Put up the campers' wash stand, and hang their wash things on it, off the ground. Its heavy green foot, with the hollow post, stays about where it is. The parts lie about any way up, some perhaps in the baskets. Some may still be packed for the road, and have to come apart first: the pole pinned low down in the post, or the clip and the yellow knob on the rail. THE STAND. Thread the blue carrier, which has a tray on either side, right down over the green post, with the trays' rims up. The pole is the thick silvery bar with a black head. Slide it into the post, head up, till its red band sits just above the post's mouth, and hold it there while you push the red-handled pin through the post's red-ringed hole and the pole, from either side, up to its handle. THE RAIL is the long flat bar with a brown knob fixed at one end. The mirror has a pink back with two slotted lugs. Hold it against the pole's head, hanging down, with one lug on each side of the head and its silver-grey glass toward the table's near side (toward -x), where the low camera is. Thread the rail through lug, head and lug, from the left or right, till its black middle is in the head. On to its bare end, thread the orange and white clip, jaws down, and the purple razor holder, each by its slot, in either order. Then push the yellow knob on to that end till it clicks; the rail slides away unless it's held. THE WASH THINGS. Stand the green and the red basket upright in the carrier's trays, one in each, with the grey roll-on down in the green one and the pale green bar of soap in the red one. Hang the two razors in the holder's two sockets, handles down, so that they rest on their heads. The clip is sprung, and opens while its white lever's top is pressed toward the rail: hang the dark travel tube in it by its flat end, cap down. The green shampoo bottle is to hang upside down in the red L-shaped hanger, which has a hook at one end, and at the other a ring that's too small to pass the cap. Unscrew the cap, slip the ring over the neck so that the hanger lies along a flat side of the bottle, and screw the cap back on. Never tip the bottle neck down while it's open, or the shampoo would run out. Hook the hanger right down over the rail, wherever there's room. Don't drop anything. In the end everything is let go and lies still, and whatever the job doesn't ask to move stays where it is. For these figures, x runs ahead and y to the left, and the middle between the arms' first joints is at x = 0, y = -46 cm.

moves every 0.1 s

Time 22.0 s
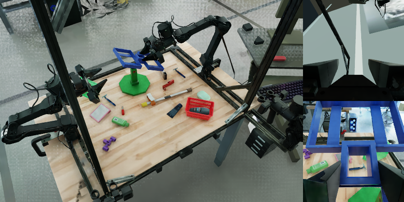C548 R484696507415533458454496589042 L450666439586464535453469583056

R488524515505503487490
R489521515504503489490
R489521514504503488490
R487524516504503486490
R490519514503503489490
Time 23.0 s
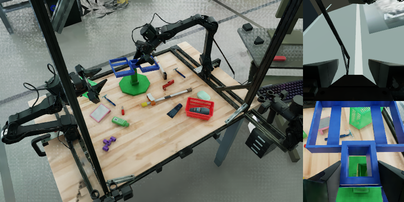C548 R475714520430564470461500592042 L450666439586464535453469583056

R497507504501501496490
R497507505501501496490
R497507505501501496490
R497506504501501497490
R498505503501501497490
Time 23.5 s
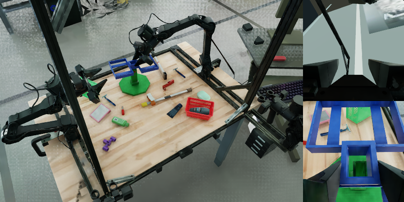C548 R474717522433569472462501593042 L450666439586464535453469583056

R498505503
R498505503501500498490
R498504503501500498490
R498504502501500498490
R500503501
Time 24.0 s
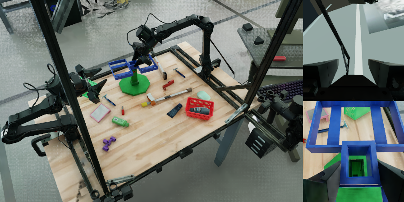C548 R473719523435572474463501593042 L450666439586464535453469583056

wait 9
R500500499
R500501499
R500503499
R500508499
R500510499
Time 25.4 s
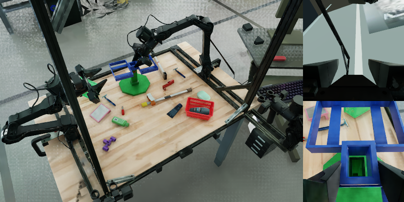C548 R473721523436572474463500593042 L450666439586464535453469583056

R500509500
R499507500
R500505500
R500505500
R500506500
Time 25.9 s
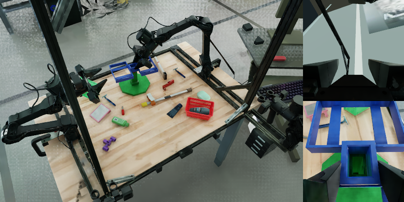C548 R473724523436572474463500593042 L450666439586464535453469583056

R499506500
R499504500
hold
hold
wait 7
R500510500
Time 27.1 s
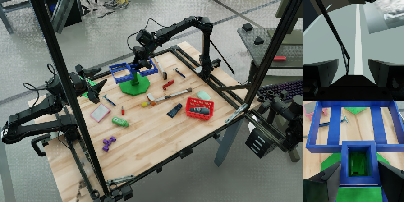C548 R473726523435572474463500593042 L450666439586464535453469583056

R499521500
R499530500
R500531500
R500525500
R500520500
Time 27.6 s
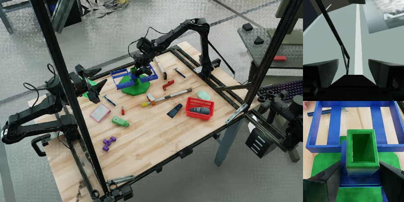C548 R473739523436572474463500593042 L450666439586464535453469583056

R499516500
R500514500
R500512500
R500509500
R500507500
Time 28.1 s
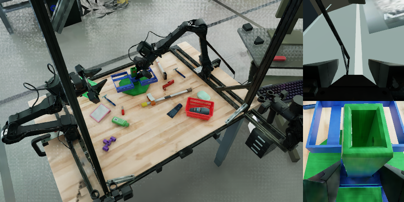C548 R473744523435572474463500593042 L450666439586464535453469583056

R500506500
R500505500
R500505500
R500505500
R501506500
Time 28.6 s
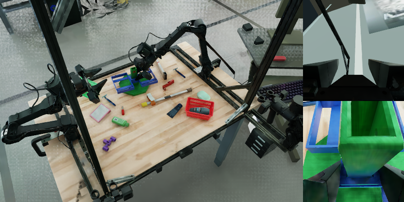C548 R473746523435572474463500593042 L450666439586464535453469583056

R501504500
R500503500
R501503500
R501503500
R501503500
R501503500
R501503500
R500503500
R500503500
R501502500
hold
R500502500
R500503500
R501503500500500500514 L501507502496498502500
R501503500500500500510 L503515504491495503500
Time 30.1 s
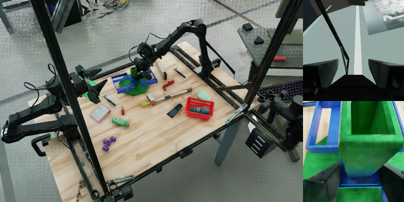C548 R473747523435571474463500593047 L450668440586466538452472583056

R510495505500501499508 L503523506487492505500
R519485509 L503526507485490505500
R526484515500504497500 L504526507485490505495
R529488519500507495500 L503523507487491504495
R527492520500508494500 L502518505489493504500
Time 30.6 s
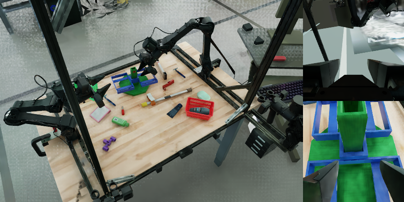C548 R483740529436574478469502595051 L451679443581484557441486580052

R527495521499510494500 L502518504489493504500
R530498521499512493500 L502518504489493503500
R530499521499512493500 L502518505490493503500
R531499520500512493500 L503519505489493504500
R532500519500513493500 L503520505488493504500
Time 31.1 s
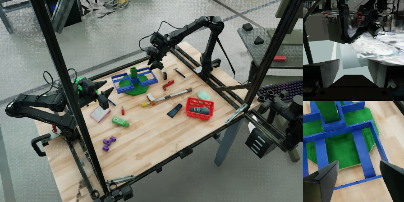C548 R496738538440579487486505599051 L453687445575499566434495575052

R530501516499512493500 L501517505489493503500
R530502516499513494500 L501518505489493503494
R533503516499514493500 L502519505489492503494
R528503513500512494500 L502517504490493503500
R529503512500512493494 L502517504489493503500
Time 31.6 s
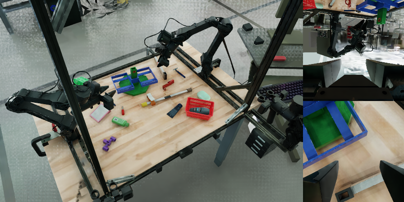C548 R513738547449586501511506599050 L454697448564518574424506565046

R533504513499514493494 L502520505487492504500
R527503510499512494500 L502517504490494503500
R527504511500513494500 L502518504489494503495
R532504511500515494500 L503522505487492504495
R524503508500511495500 L502516504490493503500
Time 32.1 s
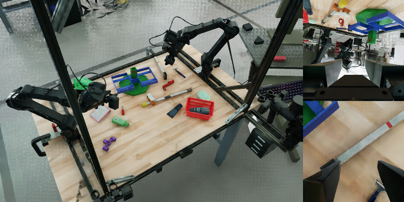C548 R528739552459591511534504594046 L455707451553538576416513552042

R523502507500512495500 L503517503490493503500
R528502509500516494500 L504522504487492505500
R533503511500520493500 L504527506484490505500
R531502510501520494500 L504528506484491506500
R526500509501519495494 L504528506484490505495
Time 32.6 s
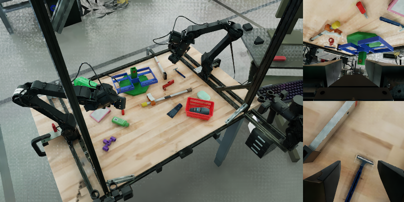C548 R541739556473594522560498580045 L457719453537560571408514536041

R523499508501519495494 L504528505483490505495
R516498507501520495494 L504527505484490505500
R510496506501520497500 L504527505484490505500
R498497504501520498500 L503527505484490505500
R489498502500520498500 L503527505484490505500
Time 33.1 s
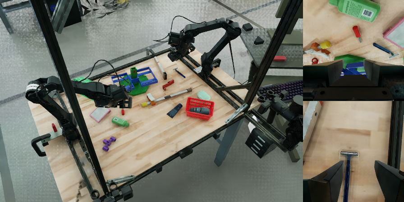C548 R546738559488595530583493555038 L458733456518580557402512514037

R477503500498518499500 L504525504485491505500
R469508498496515500500 L503523504486491505500
R471509497497511501500 L503517503489493503500
R472512496496507501500 L502516503490494503500
R472515496495505501500 L503515503491495503500
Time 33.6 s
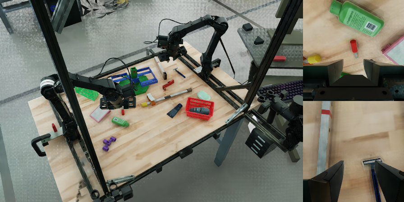C548 R534741557494596528593495537038 L459742458507591542400507500037

R473515497496504501500 L502514502492495503500
R479513497496504500500 L501512501493496502500
R489507499498503500500 L501506501496497501500
R491506498498501500500 L501505501497498501500
R491508499498501500500 L501505501497498501500
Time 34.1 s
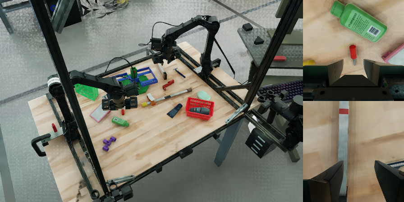C548 R524748556495597523594498533038 L460748459501595532400503493037

R490508499 L501506501496498501500
R492507499498501500500 L501504501497498501500
R494505500 L500504500
R495504500 L501503500498499501500
R496504499499501500500 L500503500
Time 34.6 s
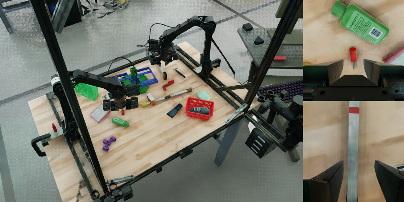C548 R521750555495598520595499532038 L460750459499596529400501490037

R496504499 L500503500498499501500
R497503500 L500503500
R497503500 L501502500498499500500
R498502499499500500500
hold
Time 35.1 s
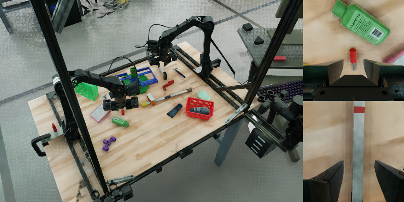C548 R519752555494598519595500531038 L460751460498597526401501488037

hold
hold
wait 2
R499510501 L500509503
R499519502500502499500 L500519505
R499522503 L499523506
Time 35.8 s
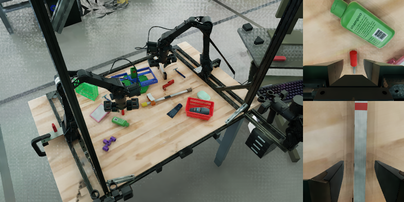C548 R519756555495598519595499530038 L460755461498597526401501488037

R499520504 L500520506
R500512503499500500462 L499512503500500500463
R501505501500500500462 L499505500500500500463
R501501500500500500476 L499501499500500500476
R501500499500500500487 L499500499500500500486
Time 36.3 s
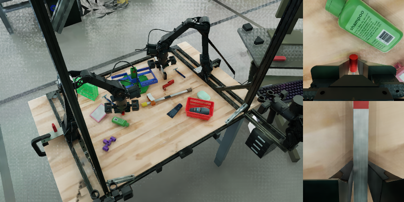C548 R519760556495598519596500529014 L460759462498597526401501488014

R501501500500500499487 L500500500500500500486
R501501500500500500487 L499501500500500501486
R501488500 L499489499
R502478500 L499477500
R500471500 L499472500
R500471499 L500472500
R499483500 L500483500
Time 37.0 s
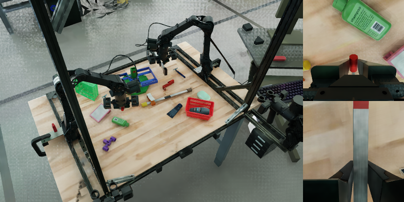C548 R519750556495598518596499529014 L460749462497597526401500488014

R499494500 L500494500
hold
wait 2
L502501499500495500490
L505501498500490499490
L506502497500484499490
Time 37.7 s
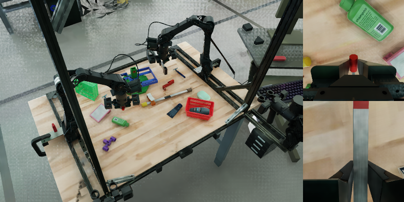C548 R519749556495598518596500529014 L462748462495597526402501479014

L507503497499482500490
L508503496499481500490
L508503496500481500490
L508503496500480500490
L508503496499480500490
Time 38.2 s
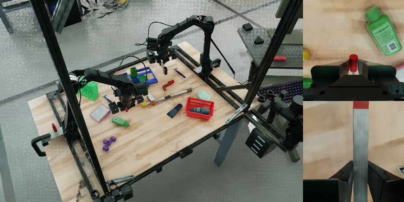C548 R519749556495598518596499529014 L466750460488597523414501449014

L508503496499481500490
L508503496499481500490
L508503496499481500490
L509503496500481500490
L508503496500481500490
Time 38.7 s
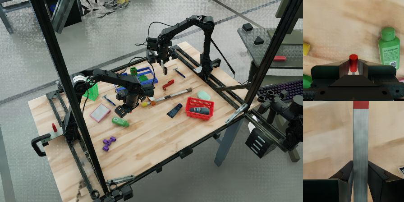C548 R519749556495598518596499529014 L470751459481597518436501423014

L508503495499481500490
L507503496499481500490
L508502496499481500490
L507505496500483500490
L507507497500486500490
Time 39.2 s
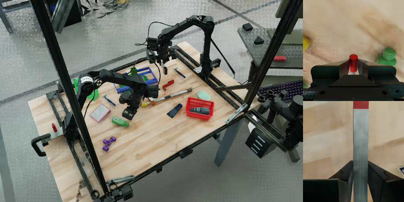C548 R519749556495598518596499529014 L473753457477597511463501407014

L503509498500492500490
L501509499500497500490
L500509499
L500506500
L499506500
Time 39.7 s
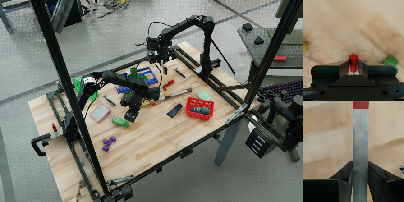C548 R519749556495598518596499529014 L474757456476597510467501406014

L499506499
L499506499
L499505500
L499504500
L499502500
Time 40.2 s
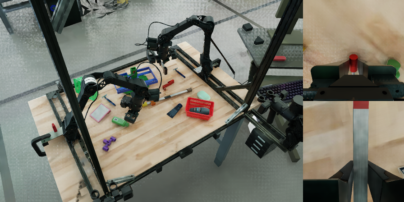C548 R519749556495598518596499529014 L474759456476597510467501406014

hold
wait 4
R506491494497504503490 L500500500499499500514
R513481488495507506490 L500500500500499500510
R517475482491511509490 L503487500500500500508
R518474480490512511490 L506475499501501500500
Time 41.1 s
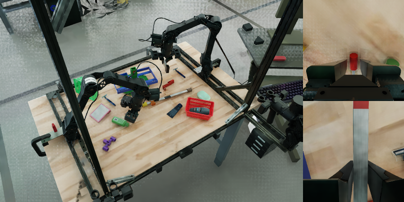C548 R523741551487598512598511518014 L475756456476597509468501405024

R515473482489513511490 L507466506505505501500
R514475484488512510490 L507465511509509502500
R510475485487512510490 L506467517512512504500
R507476485486512510490 L506470520513513504500
R503475487486512510490 L506472522514514505500
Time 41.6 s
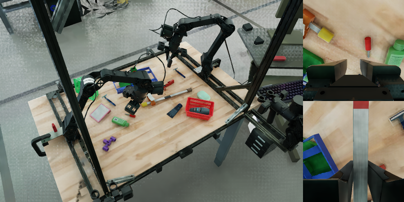C548 R528728543470595496595530492014 L478740463475592530452515414024

R501475488486512510490 L505472521515514505500
R497474489485511510490 L505473521515514505500
R494473490485510509490 L505474521515514505500
R491472492485510509490 L506475522515514504505
R488471492485510510490 L506475521514514504505
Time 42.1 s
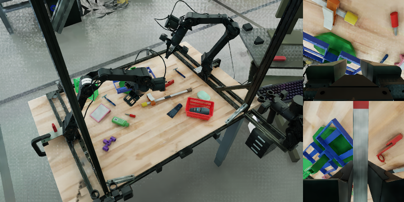C548 R525715538453586481585539466014 L481727474478579558431529434026

R485472493484509510490 L506477522514513504505
R483471493484509510490 L506477521514514505500
R480471495484508510490 L506478521515514505500
R478472495484508510490 L505479521515514505500
R475474494484507510490 L505480521515513505500
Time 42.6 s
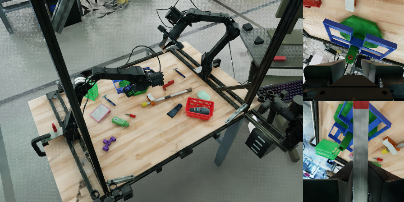C548 R516702535437571469573540444014 L484718483489563577416536459029

R474477492484505510490 L506481520514513505500
R474481489482504510490 L506482520514513505500
R475485487481503509490 L506483520514514505500
R479491486483502507490 L506483521515514505500
R483494486486501505490 L506483521515514505500
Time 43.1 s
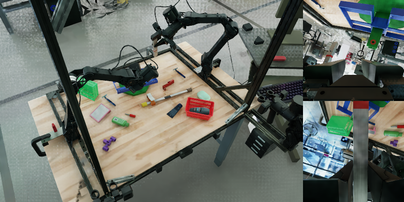C548 R502692529424547456561530427014 L488708494507539592406534492029

R491499491492500502490 L506484520515513505505
R497501497 L506486519514514505505
L506486519514514505500
L506488520515514505500
L507488520515514505500
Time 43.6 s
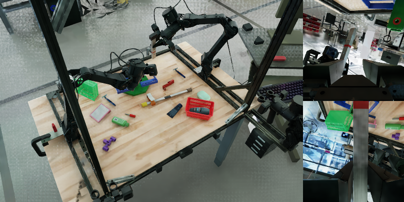C548 R501692527423544454560528425014 L491702503526520595406526520034

L507489520515514505500
L507490519515514505500
L507492518515514505500
L507493519515514505500
L507493519515514505500
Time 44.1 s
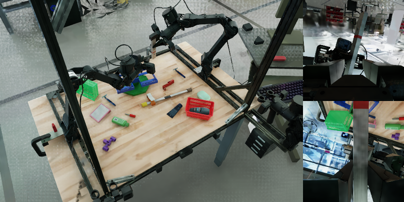C548 R501692527423544454561528425014 L494698513547499588413511547034

L506494519515513505500
L507494518515513505500
L507495518515514505500
L507496518514513505500
L504498511509508504500
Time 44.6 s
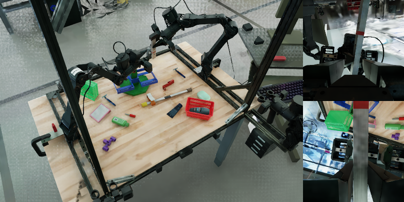C548 R501692527423544454561528425014 L498696523569484571427489568034

L504498509508507503500
L504498509508508502500
L504499509508508502500
L503499507506506502500
L503499506505504502500
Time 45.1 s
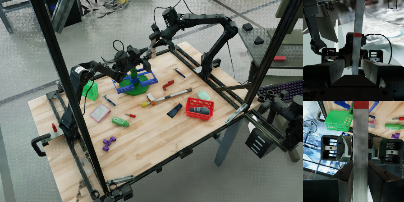C548 R501692527423544454561528425014 L499696527577479561436479574034

L503500505505504502500
L502500505504504502500
L501500505503503501500
L502499504504503501500
L502499504503503501500
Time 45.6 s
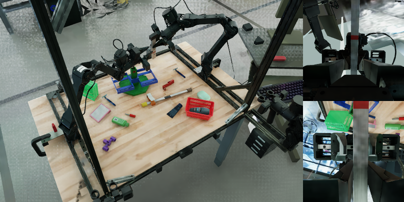C548 R501692527423544454561528425014 L500696529580477555441473576034

L501499502
hold
hold
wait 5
L504499503
L508498506
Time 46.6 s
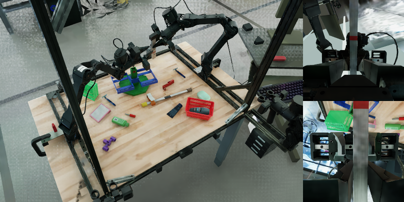C548 R501692527423544454561528425014 L501696530581477553442472576034

L510498507500499501500
L509498506
L508498504
L505497504
L504498502
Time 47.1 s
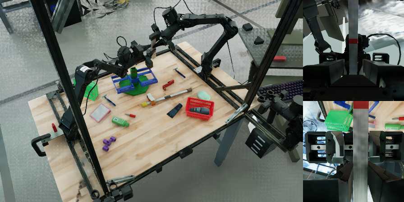C548 R501692527423544454561528425014 L505695533581478554442471576034

L503499502
L503499503
L504498502
L505499502
L503499502
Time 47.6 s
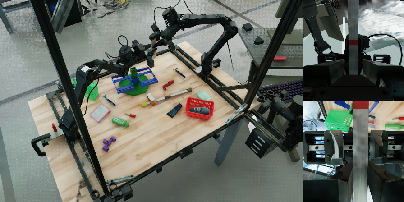C548 R501692527423544454561528425014 L507695534581478554442472576034

L501500501501500500466
L500499500501500500466
L501500499500500500478
L500499500500500500487
L500500500500500500487
L500499499500500500487
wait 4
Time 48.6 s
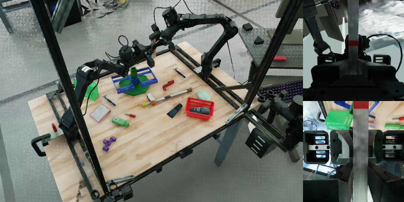C548 R501692527423544454561528425014 L507695534581478554441471576014

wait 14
R500500500500500500515
R500500500500500500515
R500500500500500500513
hold
hold
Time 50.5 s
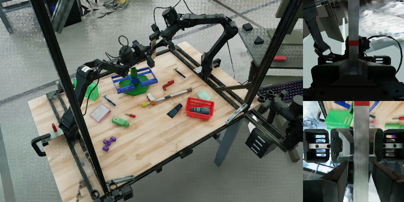C548 R501692527423544454561528425027 L507695534581478555441471576014

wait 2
R507497504
R513493507
R514492507
R508495504
R506496503
